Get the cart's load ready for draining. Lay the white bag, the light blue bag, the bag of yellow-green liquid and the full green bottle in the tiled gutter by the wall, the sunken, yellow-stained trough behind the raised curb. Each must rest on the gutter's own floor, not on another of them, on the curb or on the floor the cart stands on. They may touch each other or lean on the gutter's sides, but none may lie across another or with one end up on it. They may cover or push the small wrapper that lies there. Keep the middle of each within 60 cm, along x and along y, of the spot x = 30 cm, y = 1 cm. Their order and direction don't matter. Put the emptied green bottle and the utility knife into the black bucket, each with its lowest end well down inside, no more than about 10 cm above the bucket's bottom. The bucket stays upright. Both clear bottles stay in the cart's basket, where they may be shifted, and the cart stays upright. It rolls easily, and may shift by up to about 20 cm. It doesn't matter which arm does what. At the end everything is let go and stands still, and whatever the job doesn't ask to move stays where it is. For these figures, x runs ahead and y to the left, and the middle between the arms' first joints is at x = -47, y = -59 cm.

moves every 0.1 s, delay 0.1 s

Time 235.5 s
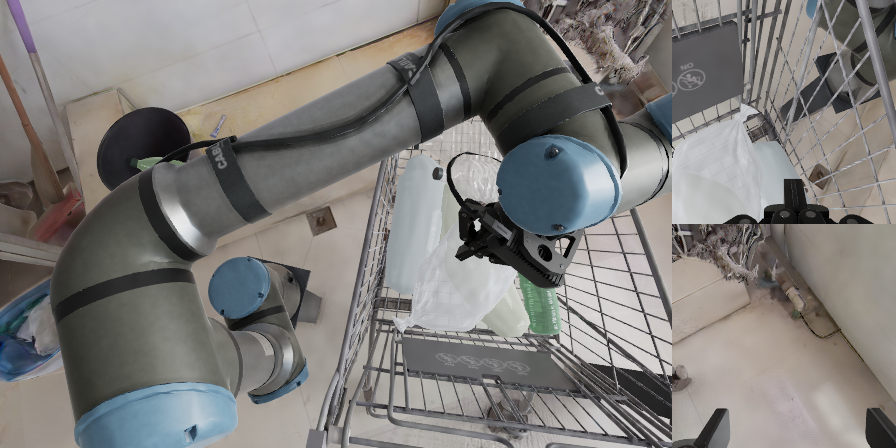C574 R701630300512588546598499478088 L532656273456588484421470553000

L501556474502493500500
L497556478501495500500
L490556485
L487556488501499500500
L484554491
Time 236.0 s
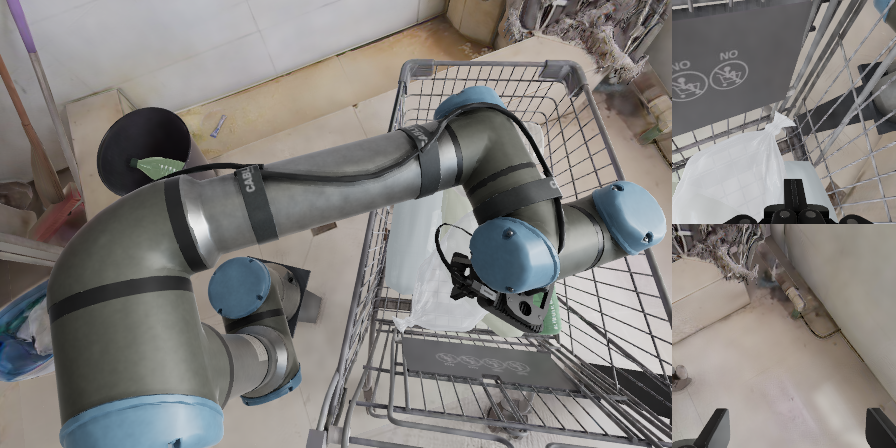C574 R701630300512588546598499478088 L530682264457588482417469547000

L485551492
L488538495
L491528496
L495514498
L498507498
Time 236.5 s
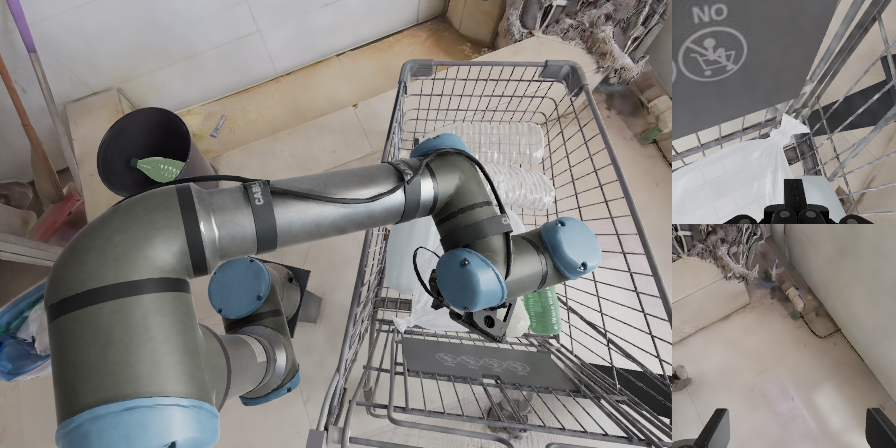C574 R701630300512588546598499478088 L525698261457589483417469546000

hold
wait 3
L496509499
L493518498
L488528496
L487531496500501500500
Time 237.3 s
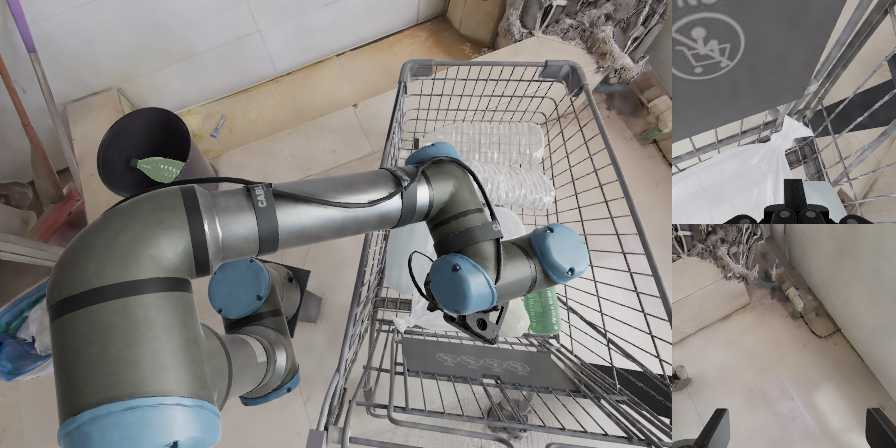C574 R701630300512588546598499478088 L523704261457589483417469546000

L489531497
L493528499
L497524502
L499523503
L501522504
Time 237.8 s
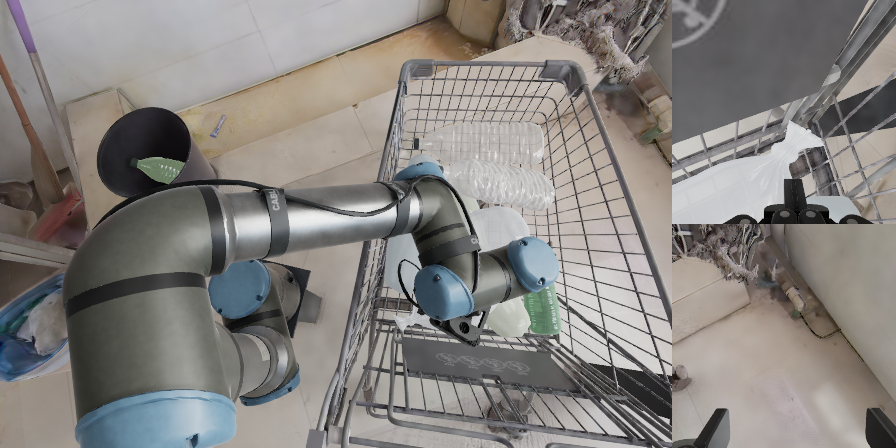C574 R701630300512588546598499478088 L520716260457589484417469547000

L502522504
L501518503
L500514503
L500510503
L501510503
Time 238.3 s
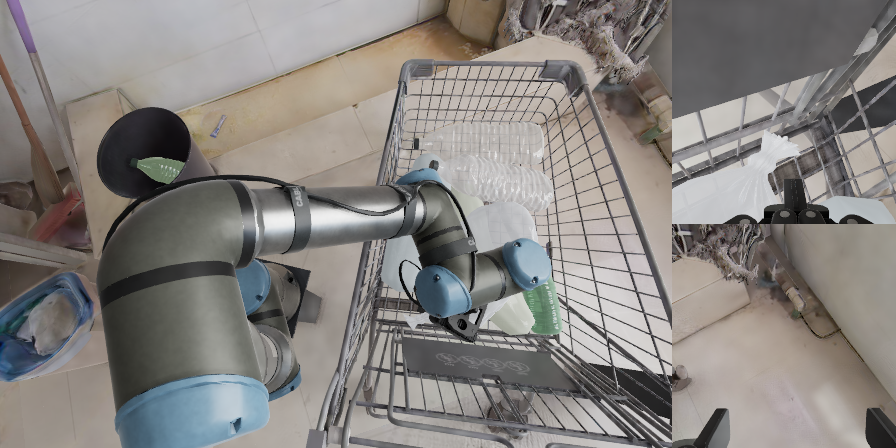C574 R701630300512588546598499478088 L521724261457589483417469547000

L501510503
L501510502
L501507502
L501503501
hold
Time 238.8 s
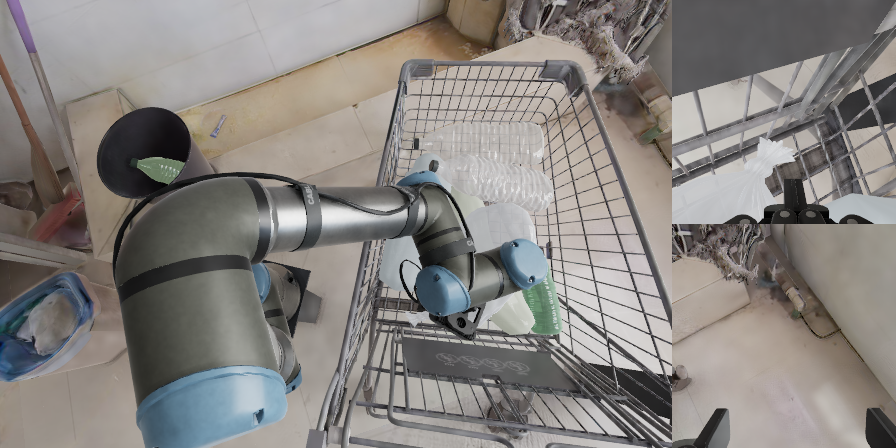C574 R701630300512588546598499478088 L521727262457589483417468547000

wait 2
L500490500
L500480499
L500468497
L501465496
L503462497502500499500
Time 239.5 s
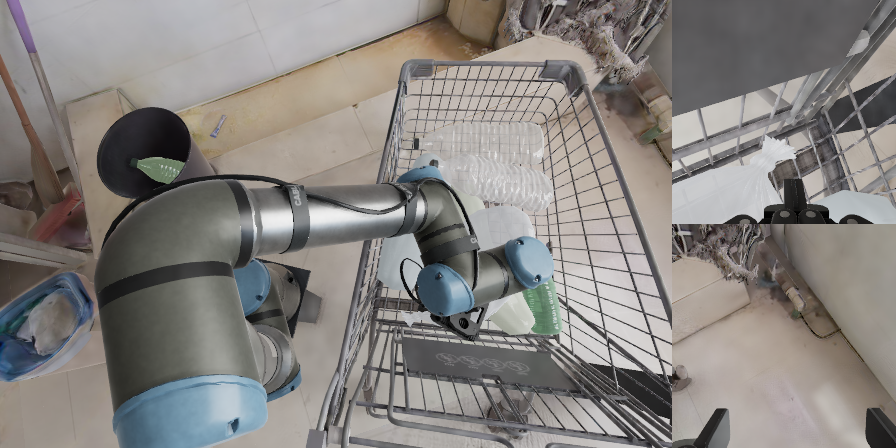C574 R701630300512588546598499478088 L521718261457589484418468547000

L505462498503501499500
L513460503507502498540
L520459506511503497540
L531456511518505495540
L538453514522506494540
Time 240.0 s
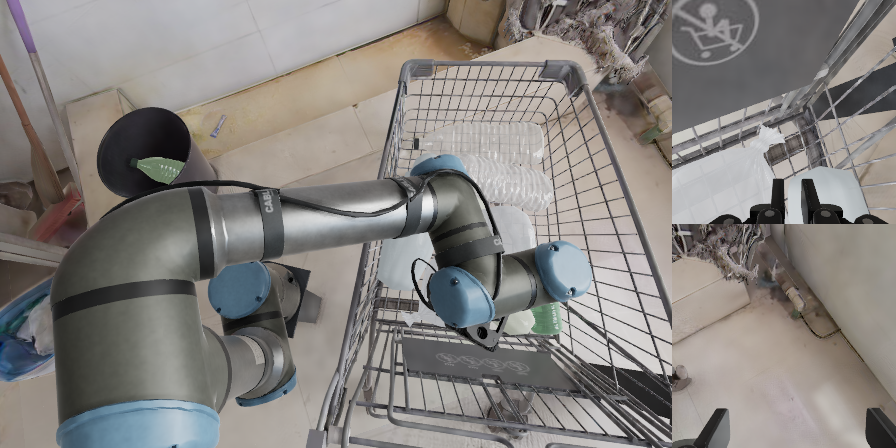C574 R701630300512588546598499478088 L528700263460592497418465545028

L545463517525507494540
L547475518525506494540
L547494517525507494533
L547503517524506494520
L540512514521505496507
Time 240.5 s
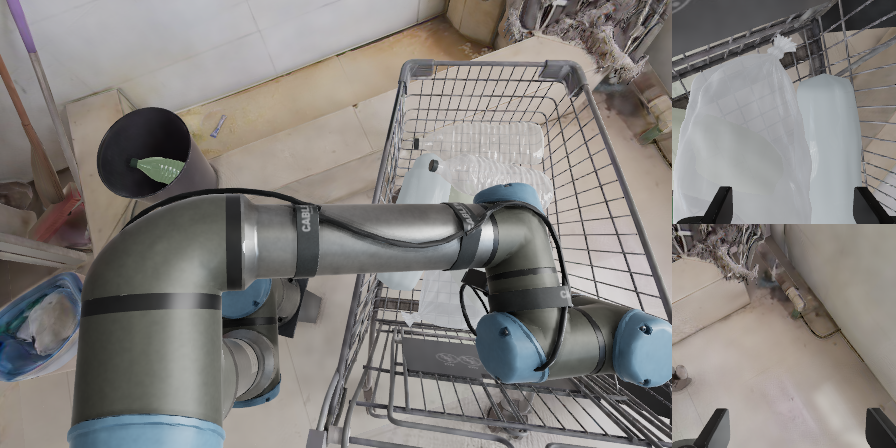C574 R701630300512588546598499478088 L550690270471588538419457539087

L534513512517504497500
L523511508512503498500
L517508507509503498500
L509503503504501499500
L504501502
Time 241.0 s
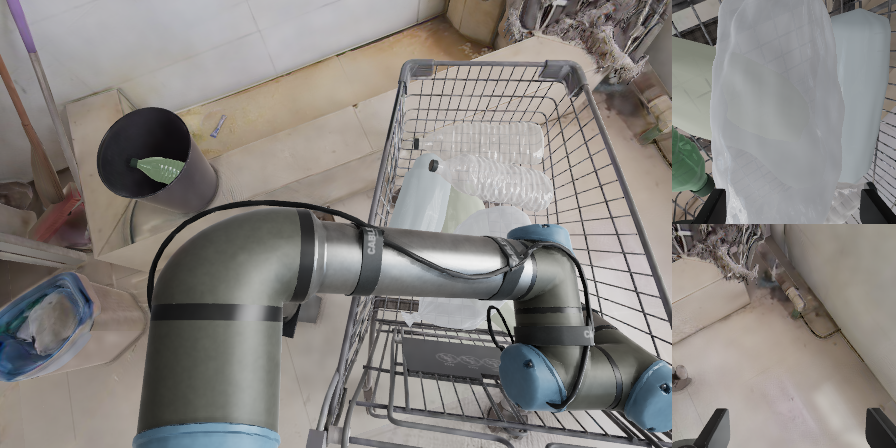C574 R701630300512588546598499478088 L561695274477580555418453534087

hold
hold
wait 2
L503510502
L506519503499499499500
L508528506
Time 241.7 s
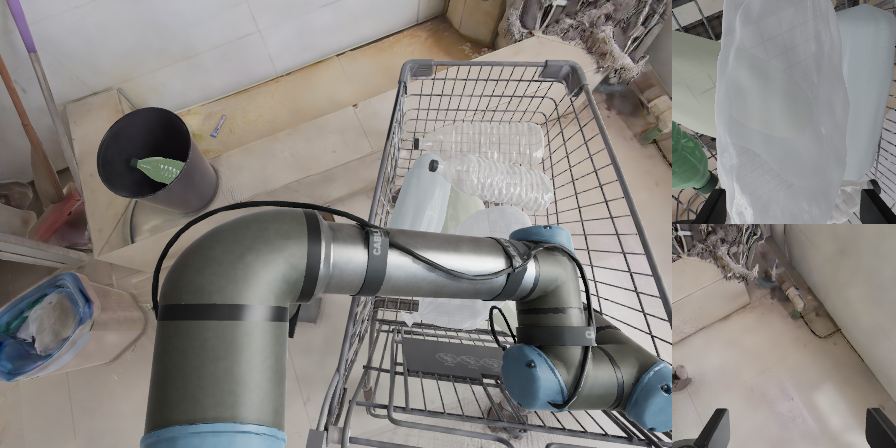C574 R701630300512588546598499478088 L562698275477580555418453534087

L508529506498498499500
L503526509
L498522511
L492518515
L491517516
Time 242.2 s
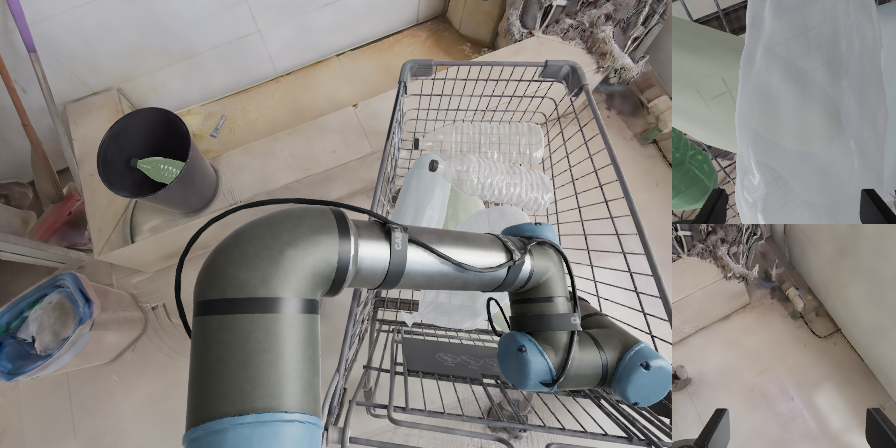C574 R701630300512588546598499478088 L563709279476582553417455533087

L489513515
L489510513
L487506513
L487505513
L486503512
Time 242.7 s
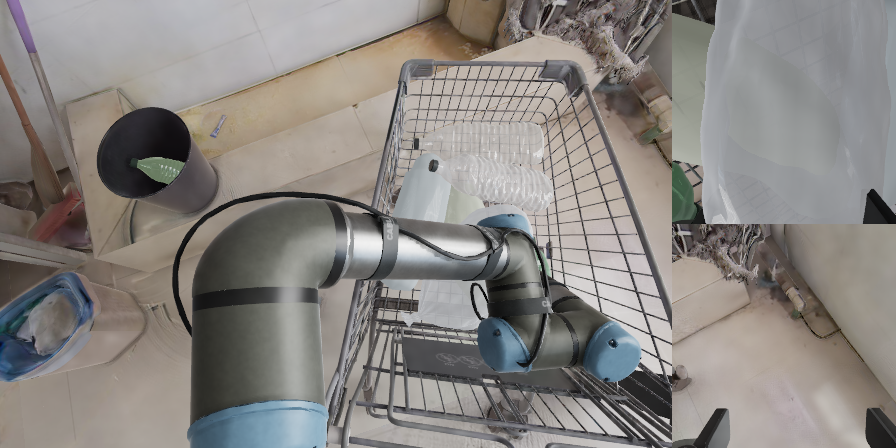C574 R701630300512588546598499478088 L558713286476582553417455533088

L486501512
L486496511
L487491510
L488488508
L487487508
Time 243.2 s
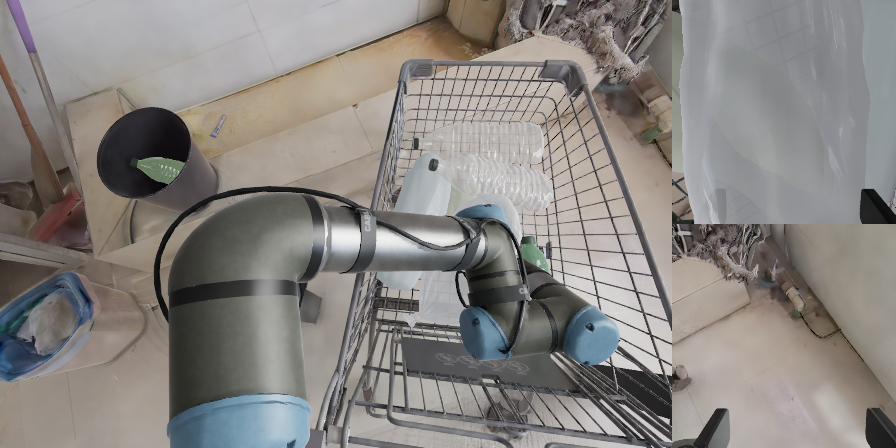C574 R701630300512588546598499478088 L552712290476582553417455533088

L487487509
L488486509
L490487506502499503500
L491487504504497506500
L493490501507495510500
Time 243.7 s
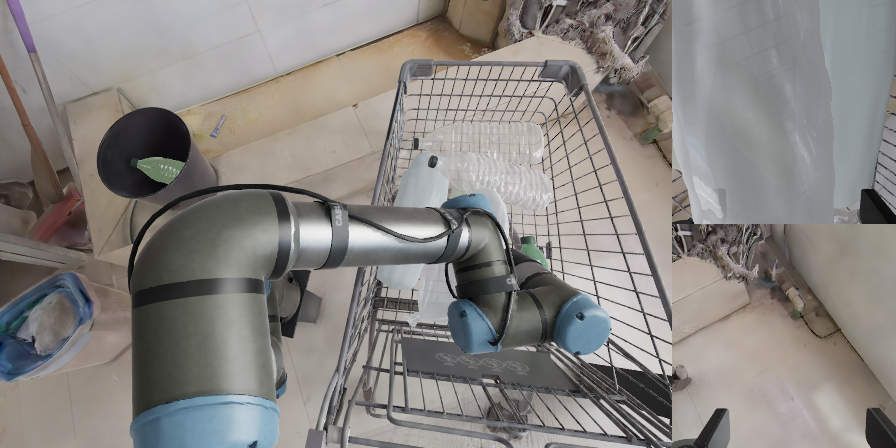C574 R701630300512588546598499478088 L547706293473580554418451531088

L495493500509494512500
L494501500507496510500
L492508502504498505500
L490513503
L490513503
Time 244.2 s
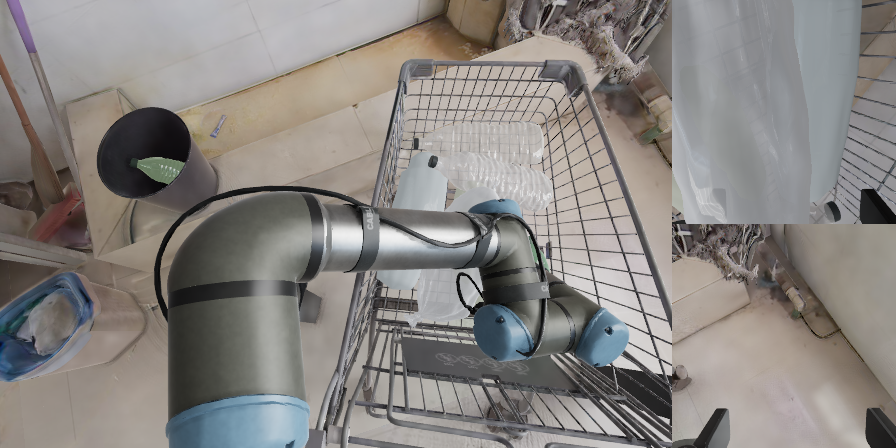C574 R701630300512588546598499478088 L544706294461571559423440522088

L489513503
L490513503
L494508502500500501460
L498503501500500501460
L499500500500500501460
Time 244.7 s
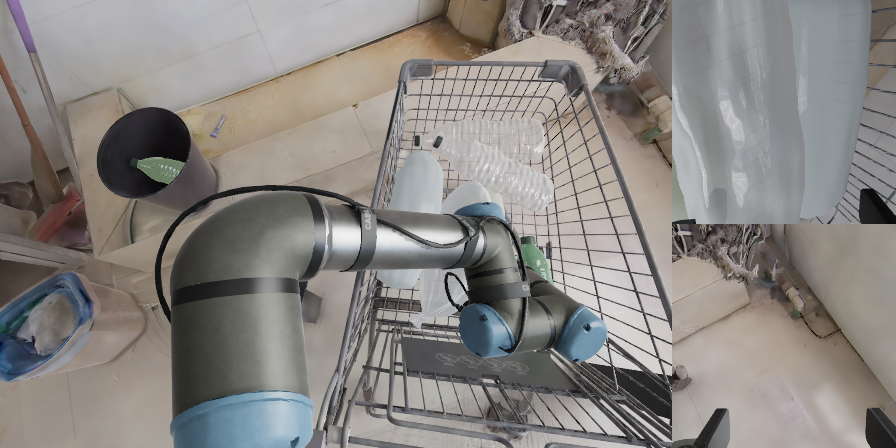C574 R701630300512588546598499478088 L541711295460571559424439521070

L499500500500500500460
L499500500500500500460
L499500500500500500460
L499500500500500500462
L499500500500500500463
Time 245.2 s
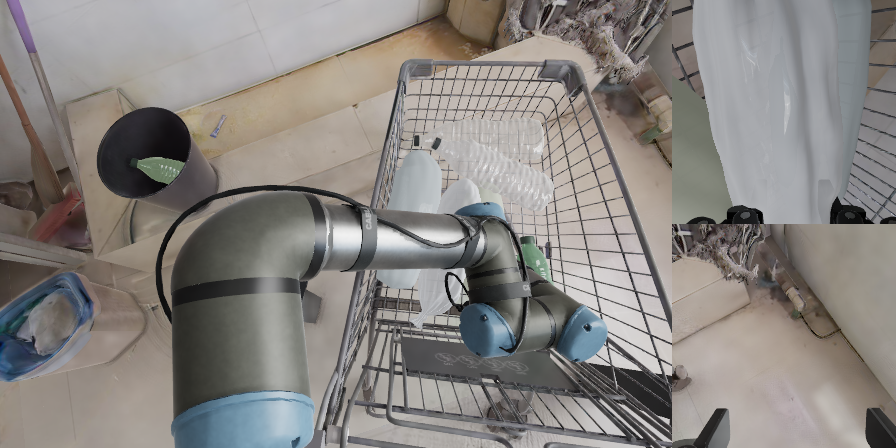C574 R701630300512588546598499478088 L540711295460571559424439521037

L499500500500500500463
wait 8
L500494501499500497490
L500487501498501494490
L501480502497502491490
L502477502497503490490
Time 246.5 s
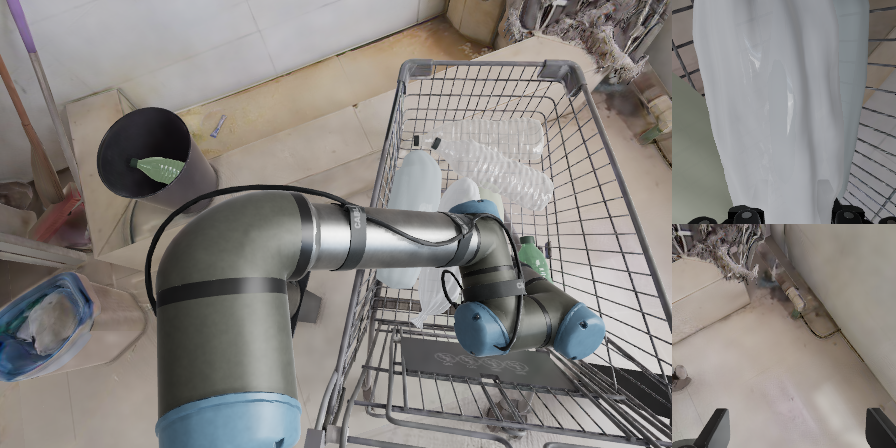C574 R701630300512588546598499478088 L540708295465574557421444524036

L503473505497503489490
L503471506497503489490
L503465509496503489490
L503462510494503488490
L503461512494502488490
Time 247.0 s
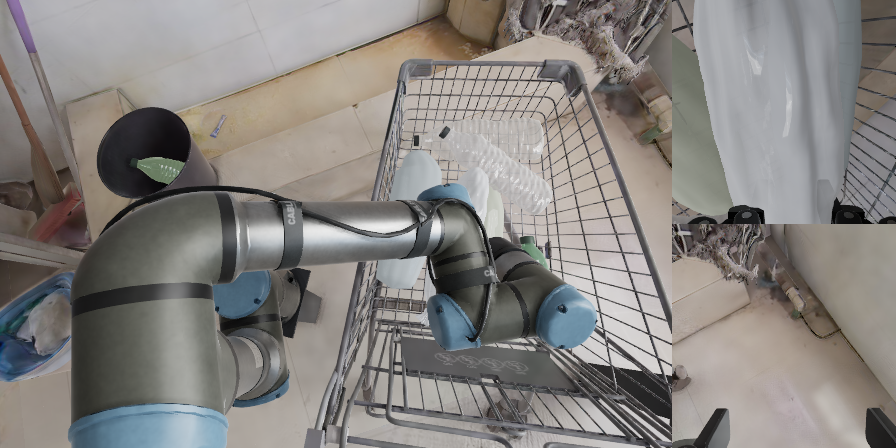C574 R701630300512588546598499478088 L541694298480582553414460531036

L503464511495502489490
L502472509497502492490
L502478506497502494490
L502488503499500497490
L502494502
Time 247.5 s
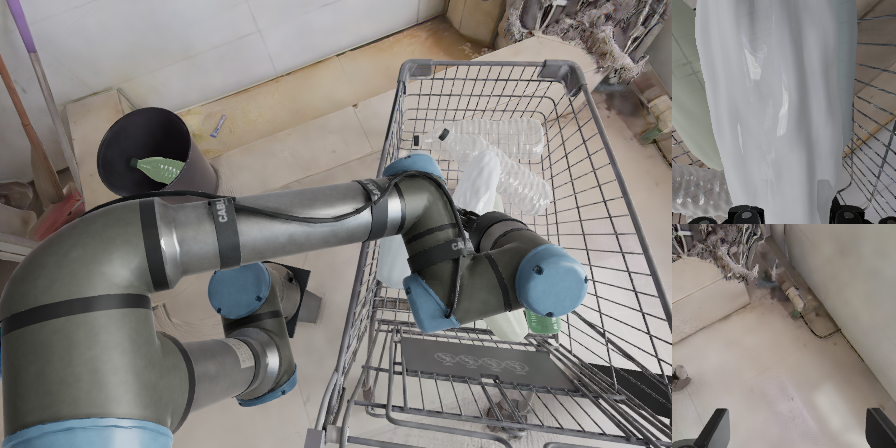C574 R701630300512588546598499478088 L541683301491587548411472535036

L502497501
L502498501
L502498501
L502498501
L501498501
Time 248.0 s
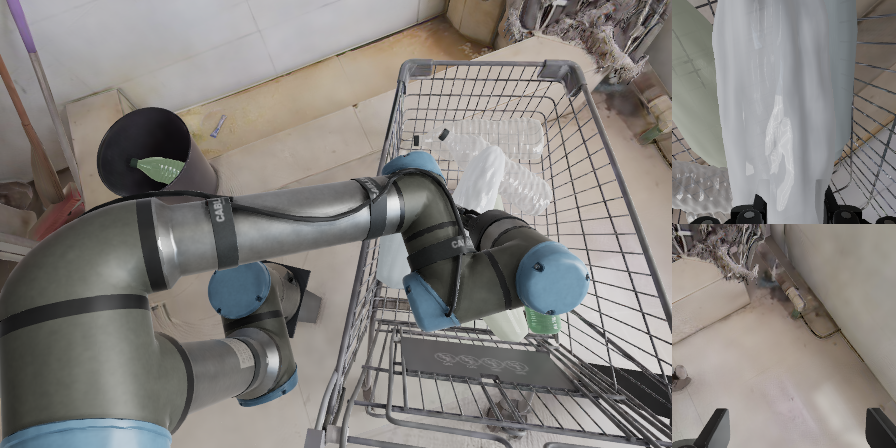C574 R701630300512588546598499478088 L541683302491587548411472535034

hold
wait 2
L501490503498501499490
L503481507497501499490
L504465513495501498490
L504457517494501499468
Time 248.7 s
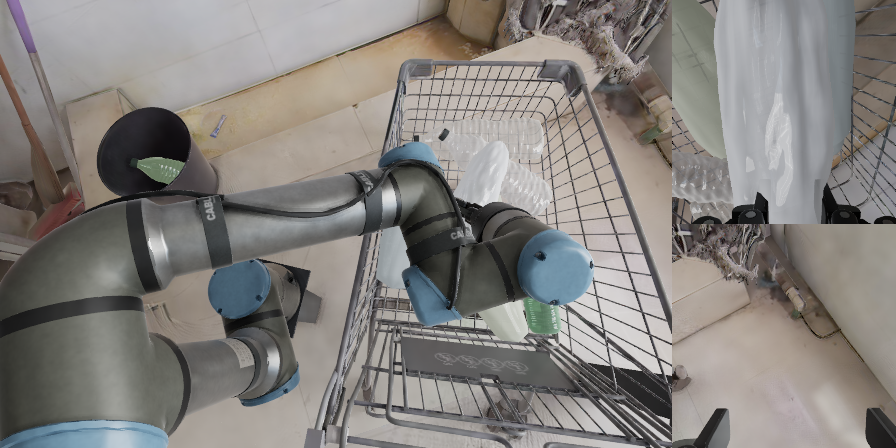C574 R701630300512588546598499478088 L543676304493589546411474536032

L501447522492502498468
L498446524491502499469
L492446528492502498490
L489448530492502499490
L482449535492503499472
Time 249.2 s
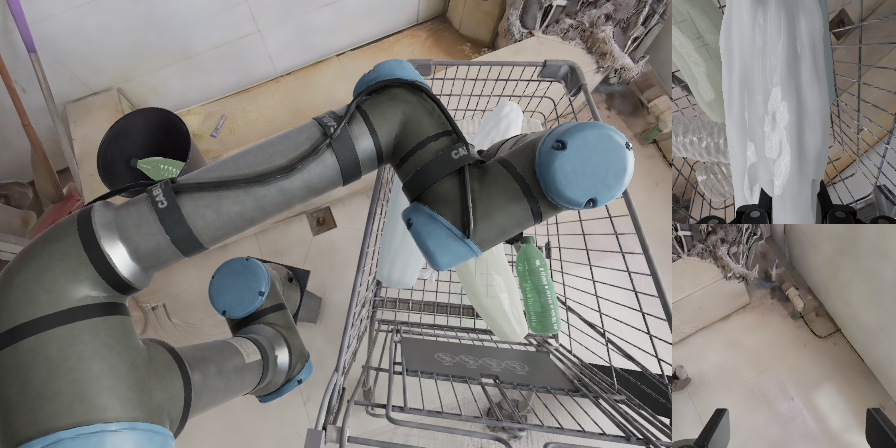C574 R701630300512588546598499478088 L541652316496594535411481542028

L477449538491503499472
L469452541492503499473
L464455542493504499474
L459461543494505500475
L456466544495506500477
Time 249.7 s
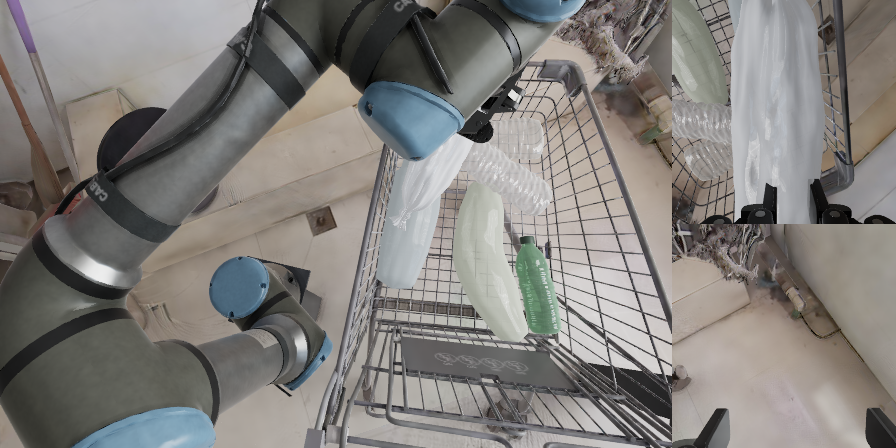C574 R701630300512588546598499478088 L527630335499597523414487549021

L454474547496508501479
L453480550497510500481
L456492555497512500500
L460499558498512500500
L467511562499512500500
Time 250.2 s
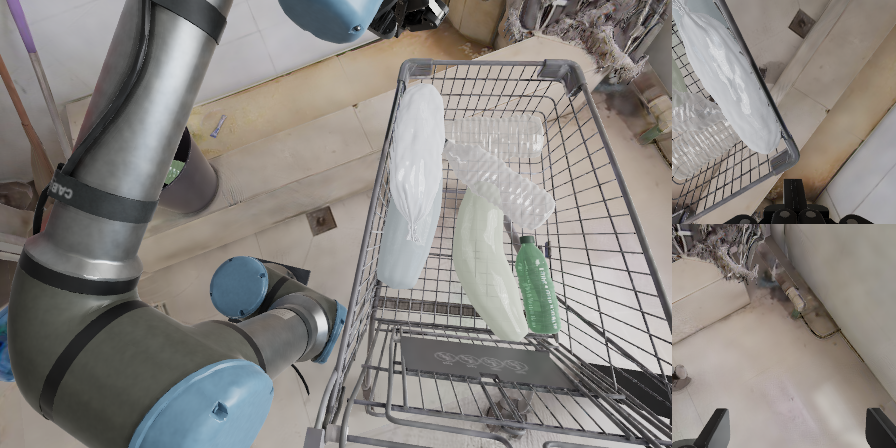C574 R701630300512588546598499478088 L506621360502598519423489563000

L500500500500500500500
L500500500500500500500
L502498492
L490504517499503500500
L502502499
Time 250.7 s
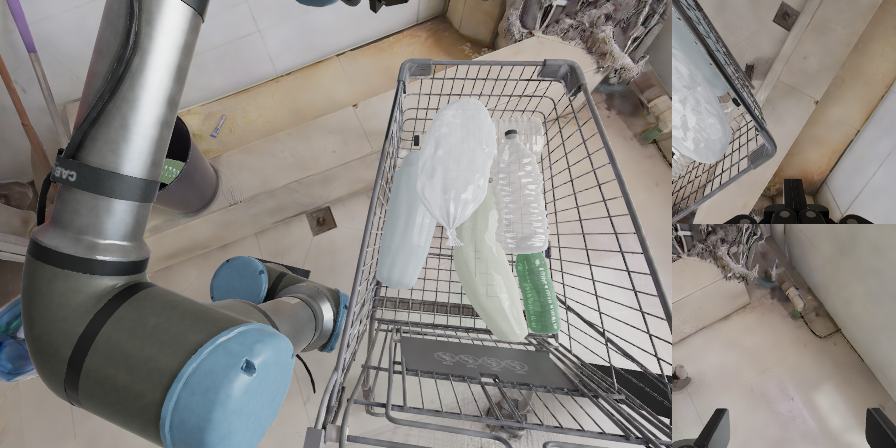C574 R701630300512588546598499478088 L502621366502598520425488565000

L501502499
L501503499
L501503499
L506505494501494499540
L512507489502487499540
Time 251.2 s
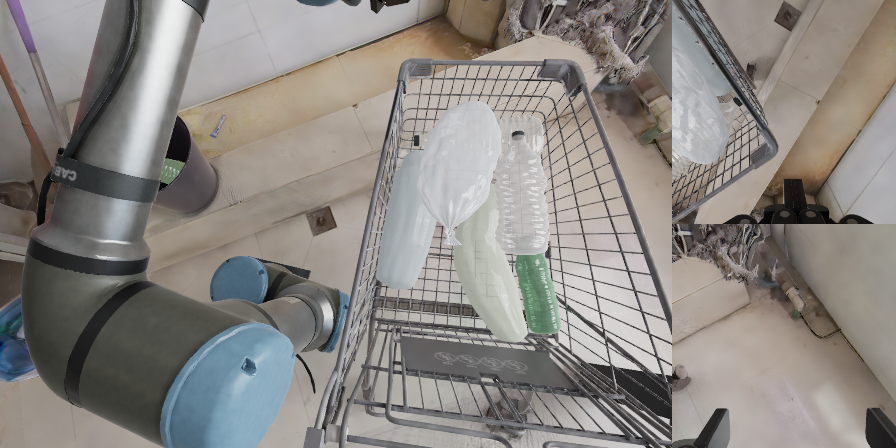C574 R701630300512588546598499478088 L503622365502598520424489564001

L521509479505476497540
L527510473506470495540
L533512466508463493540
L536513464509461492540
L537515463510459490533
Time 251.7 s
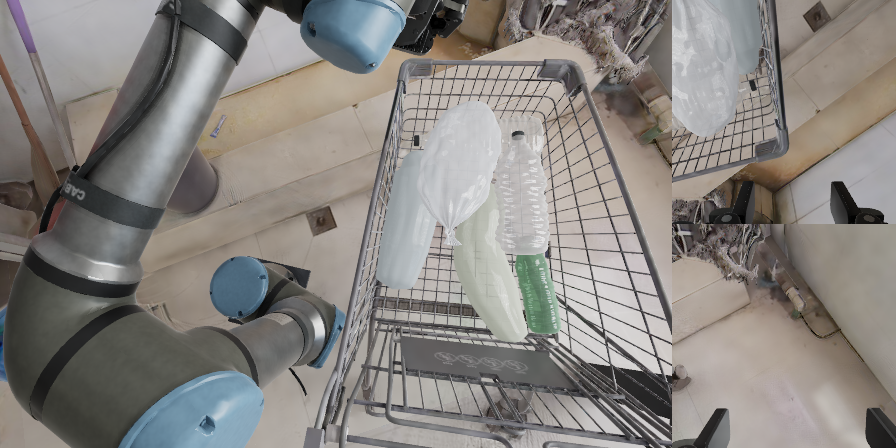C574 R701630300512588546598499478088 L516627353498595530402492519068

L537516463511459489520
L535518463512460488507
L535521463513461487500
L531526464515462486500
L529530464517463485500
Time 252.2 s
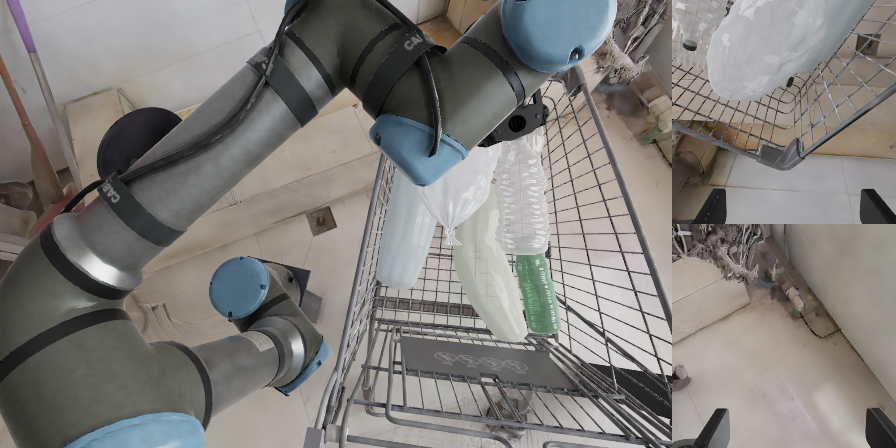C574 R701630300512588546598499478088 L532636335492589545411514457087

L523538466519466484500
L519543467521468483500
L510554470524472484500
L504561472526476484500
L498564477524482486500
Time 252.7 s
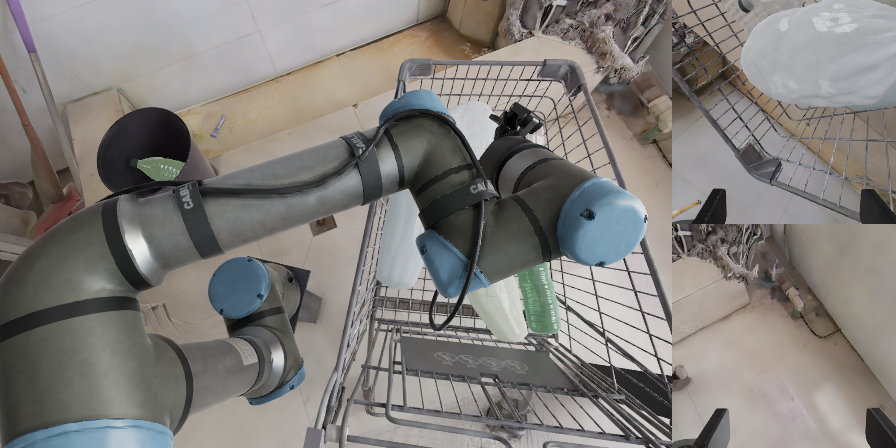C574 R701630300512588546598499478088 L539658321486571569449554433087

L497562480522485487500
L497555485516490491500
L498551488513493493500
L498547492508495495500
L498547493507496496500
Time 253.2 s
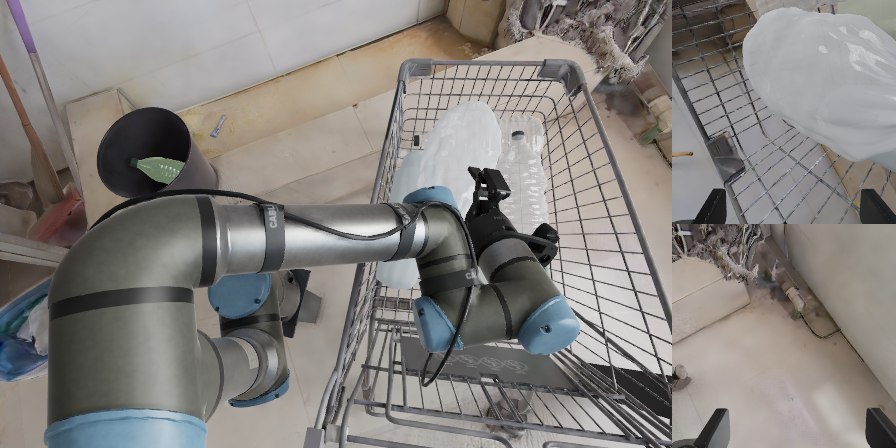C574 R701630300512588546598499478088 L538683314483554582469577443087

L498546494505497497500
L498545494504498498500
L499536496503498499500
L499527497
L499514499
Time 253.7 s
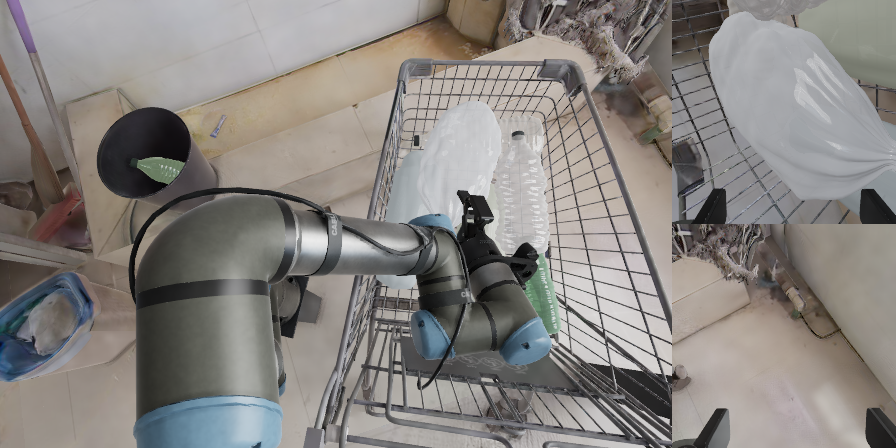C574 R701630300512588546598499478088 L538701312481549585474581447087

L499506499
hold
hold
L499508499501500499500
L498515499
L496521498502500498500
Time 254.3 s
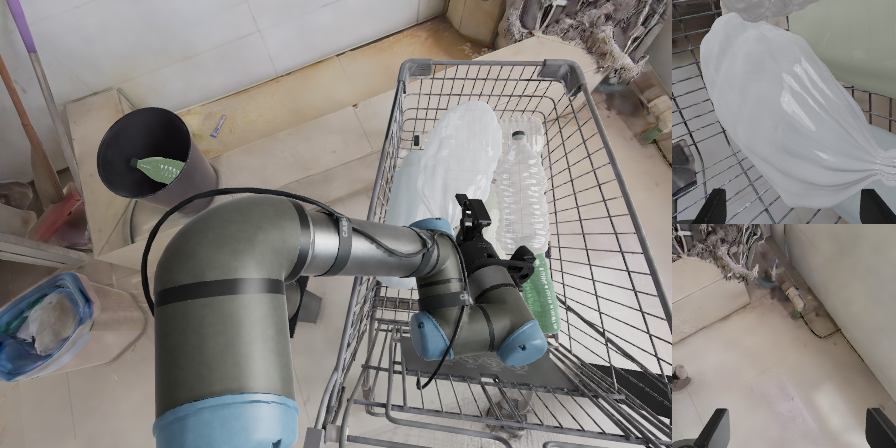C574 R701630300512588546598499478088 L537705311482549585475582448087

L496522499
L500520502
L503519506500500500500
L506519511
L500500500
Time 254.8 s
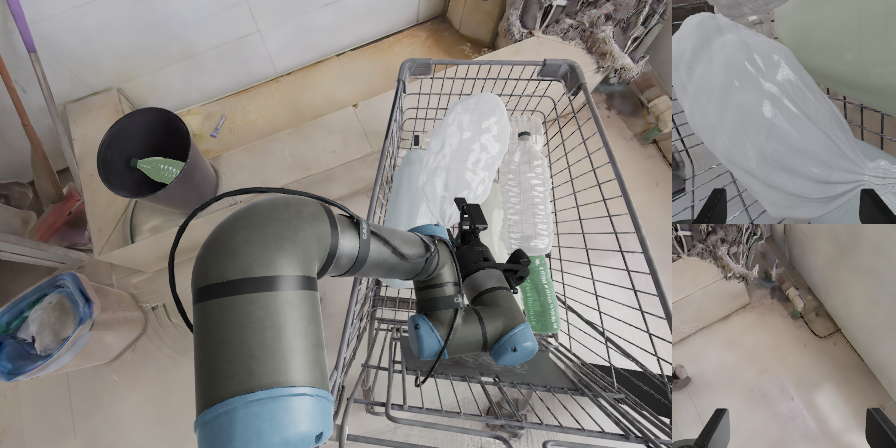C574 R701630300512588546598499478088 L538707312483547587477583450087

L500500500
L495490492
L496494494
hold
hold
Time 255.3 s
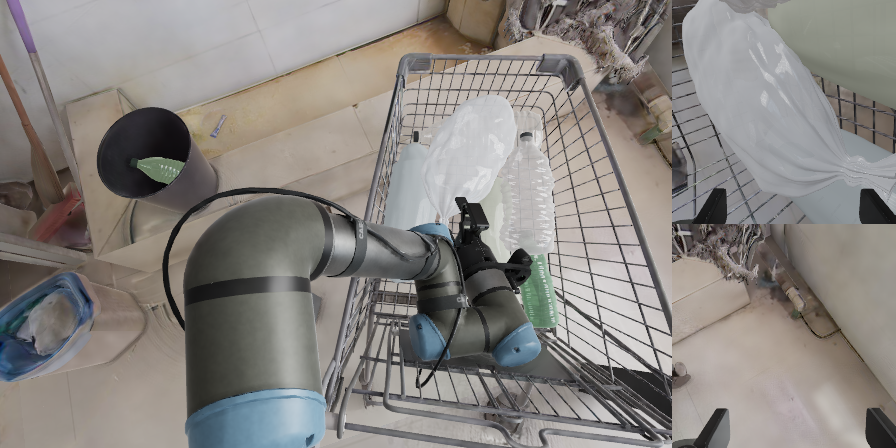C574 R701630300512588546598499478088 L538708312483547586476583450087

hold
L501492500498502503483
L502484501495503507483
L502475500490507515483
L502472499487510520500
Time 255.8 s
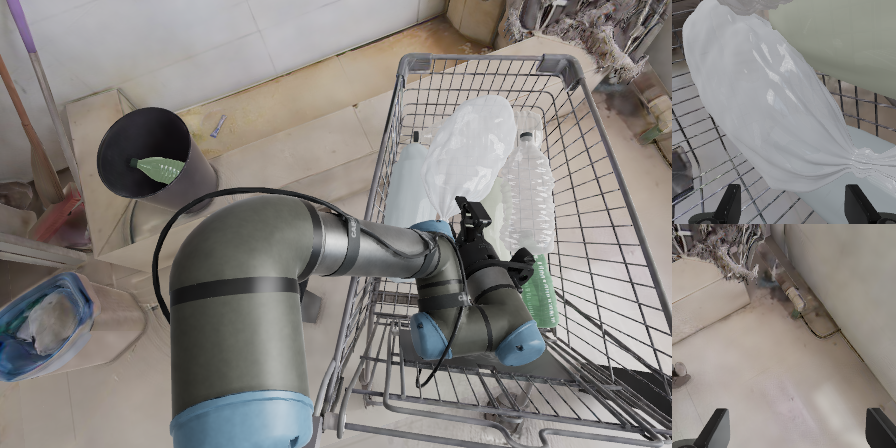C574 R701630300512588546598499478088 L539703312482551584467578446070

L502482494486515526480
L502493490486517528480
L502505486486520530480
L502507485486521529500
L502510484486522529500
